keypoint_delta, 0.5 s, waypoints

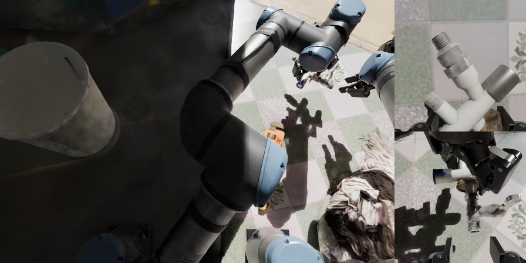R 503 673 431, -39 87 31, 62 0 78, 47. L 410 730 508, 11 99 5, 98 -12 15, 70. Camera 828, -1 93 36, 100 2 0

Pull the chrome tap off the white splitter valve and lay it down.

R488535519508503499500502494 L500503499460505493538496505
